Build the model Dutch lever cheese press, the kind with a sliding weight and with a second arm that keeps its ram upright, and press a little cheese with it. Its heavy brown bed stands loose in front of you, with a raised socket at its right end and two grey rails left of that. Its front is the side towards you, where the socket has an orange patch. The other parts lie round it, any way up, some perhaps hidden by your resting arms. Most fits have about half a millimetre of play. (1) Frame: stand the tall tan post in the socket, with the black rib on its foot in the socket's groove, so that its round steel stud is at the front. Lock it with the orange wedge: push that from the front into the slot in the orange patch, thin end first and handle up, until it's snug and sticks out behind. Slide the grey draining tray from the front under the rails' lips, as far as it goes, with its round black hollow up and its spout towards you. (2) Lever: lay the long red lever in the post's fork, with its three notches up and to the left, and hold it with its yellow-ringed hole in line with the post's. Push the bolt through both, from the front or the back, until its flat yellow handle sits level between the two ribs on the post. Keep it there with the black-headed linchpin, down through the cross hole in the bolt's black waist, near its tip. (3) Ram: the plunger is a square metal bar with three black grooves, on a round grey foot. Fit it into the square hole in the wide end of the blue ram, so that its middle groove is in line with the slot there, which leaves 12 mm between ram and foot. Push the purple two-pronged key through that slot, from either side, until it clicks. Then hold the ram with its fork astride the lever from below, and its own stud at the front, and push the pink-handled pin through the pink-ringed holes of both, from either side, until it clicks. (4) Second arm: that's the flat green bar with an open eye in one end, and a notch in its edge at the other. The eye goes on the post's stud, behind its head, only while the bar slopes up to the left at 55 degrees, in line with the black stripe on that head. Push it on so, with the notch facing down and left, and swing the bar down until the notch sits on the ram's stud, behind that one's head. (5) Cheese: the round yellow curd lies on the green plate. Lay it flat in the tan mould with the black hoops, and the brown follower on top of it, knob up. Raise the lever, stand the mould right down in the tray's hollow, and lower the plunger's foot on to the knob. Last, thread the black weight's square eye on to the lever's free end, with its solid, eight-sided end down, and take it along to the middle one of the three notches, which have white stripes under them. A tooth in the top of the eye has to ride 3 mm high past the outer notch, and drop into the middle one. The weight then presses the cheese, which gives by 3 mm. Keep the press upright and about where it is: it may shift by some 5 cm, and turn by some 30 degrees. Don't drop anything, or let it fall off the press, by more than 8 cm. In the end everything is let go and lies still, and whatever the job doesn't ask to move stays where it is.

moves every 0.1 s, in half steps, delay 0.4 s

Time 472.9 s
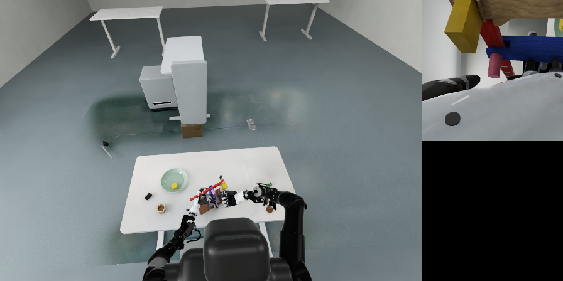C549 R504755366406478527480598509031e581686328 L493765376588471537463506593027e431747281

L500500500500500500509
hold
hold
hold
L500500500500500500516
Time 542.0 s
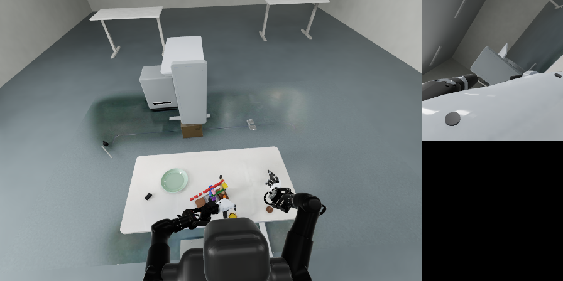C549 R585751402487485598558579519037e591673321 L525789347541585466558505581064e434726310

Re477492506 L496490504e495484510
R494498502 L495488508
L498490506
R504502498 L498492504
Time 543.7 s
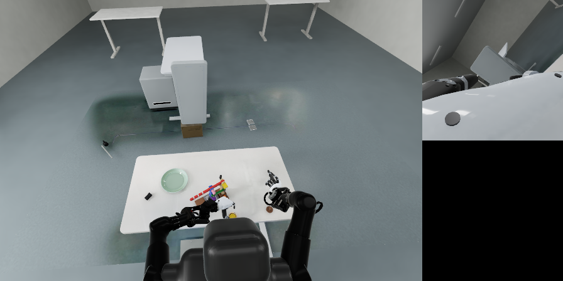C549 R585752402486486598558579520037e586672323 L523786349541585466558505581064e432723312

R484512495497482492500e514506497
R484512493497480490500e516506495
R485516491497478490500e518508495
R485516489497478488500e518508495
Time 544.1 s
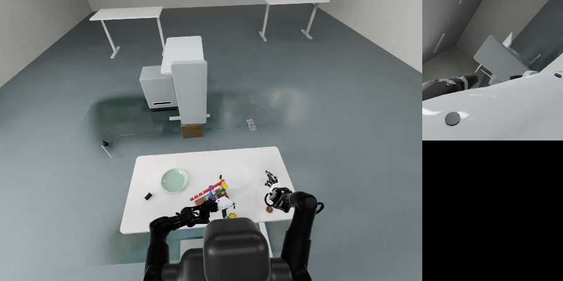C549 R582752402478487597559577524037e587672322 L523786349541585466558505581064e432723312

R485518487497476486500e519508493
R483518485497474486500e521508494
R487522481497474484500e521510492
R488522479497472482500e523510492
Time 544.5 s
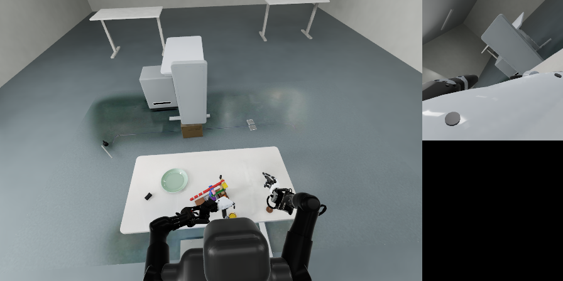C549 R578755400460492591561572533037e591674321 L523786349541585466558505581064e432723312

R490524475497472480500e523510490
R494522473497472480500e523508490
R496526472497472480500e523510490
R498526472500472478500e523510488
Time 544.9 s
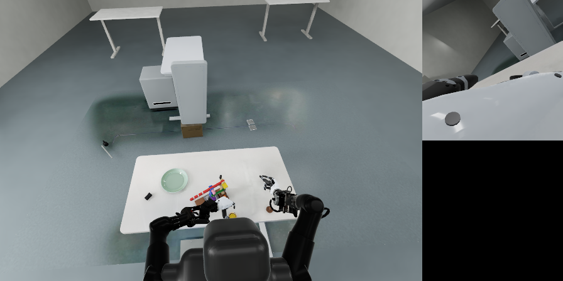C549 R573759396441500581561566545037e594675320 L523786349541585466558505581064e432723312

R502528468500472476500e523510488
R507528466500470476500e525510486
R511526467500470474500e525510486
R516526467502472472500e523508486
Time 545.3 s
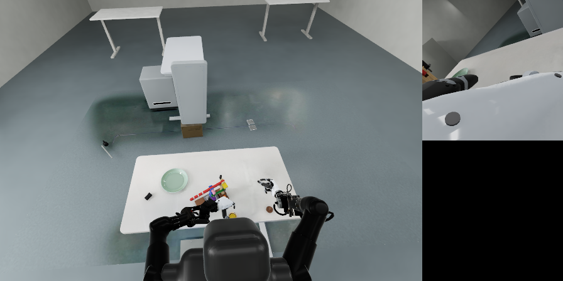C549 R571763391425511565559557558037e599677318 L523786349541585466558505581064e432723312

R516526467504472474500e523510486
R519528465504472474500e523510484
R525528466504474472500e521510484
R528526468504474472500e521508484
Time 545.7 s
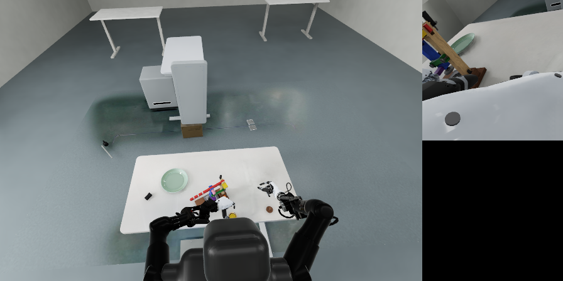C549 R572769384415526546553545572037e603679316 L523786349541585466558505581064e432723312

R528526470504474472500e521508484
R530524470506476472500e519508483
R532522470506476474500e519508483
R532522472506476474500e519508481
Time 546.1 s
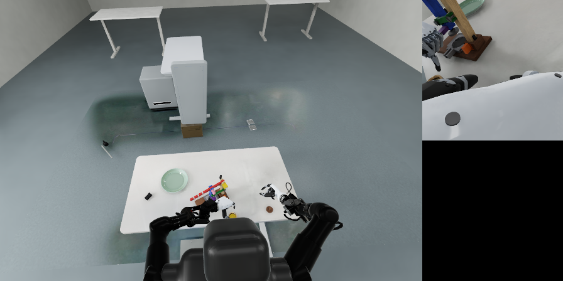C549 R575774377414542528543533584037e607680312 L523786349541585466558505581064e432723312

R534520476508476475500e517508483
R534518474508478477500e515506483
R534516476508480477500e515504483
R534516478506480476500e515504483
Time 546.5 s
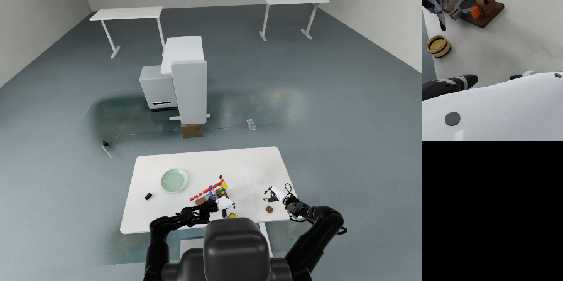C549 R581778371420558513531521593037e611682309 L523786349541585466558505581064e432723312

R532514480506480478500e513504485
R531512482507482481500e513504485
R529510484507484482500e511504485
R527510486505486484500e511502487
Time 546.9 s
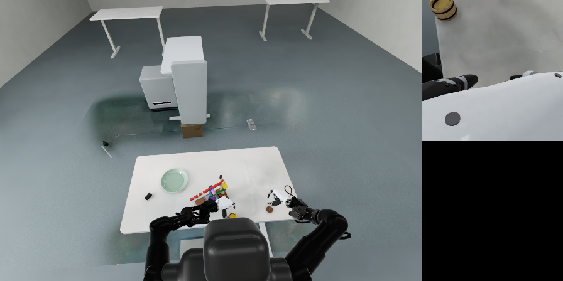C549 R587781367430572504516511598037e614683306 L523786349541585466558505581064e432723312

R525508488505488484500e509502489
R523506488505488486500e509502489
R519506489503490488500e507502490
R517506491503492490500e507502492
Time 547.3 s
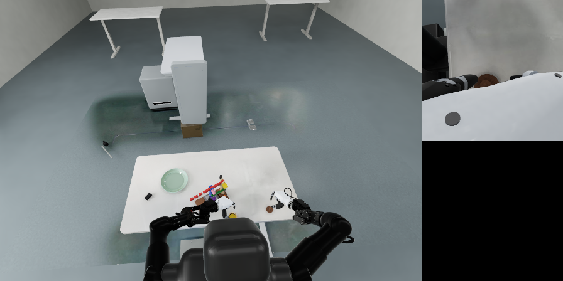C549 R592783364441581498503505600037e616683303 L523786349541585466558505581064e432723312

R513504493503494492500e505502492
R510502495502496494500e504500494
R506502496e502500496
R504502498e500500498
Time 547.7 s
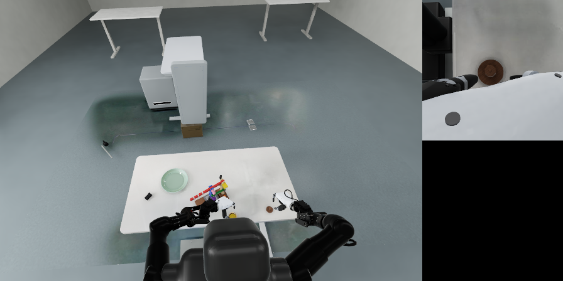C549 R596784362449586496495502600037e618683301 L523786349541585466558505581064e432723312

R504502498
hold
hold
hold
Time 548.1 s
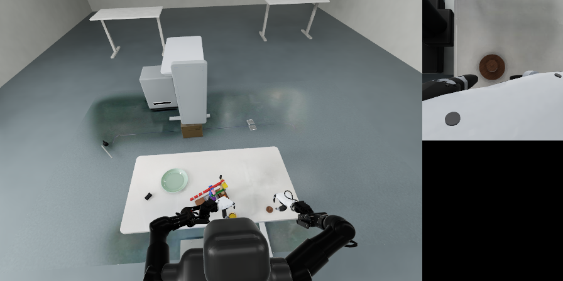C549 R597784361452587496492500600037e618684301 L523786349541585466558505581064e432723312

R500512498
R498522498
R494524498
R496514498
R494510500
R492510501
R490512499e504514498
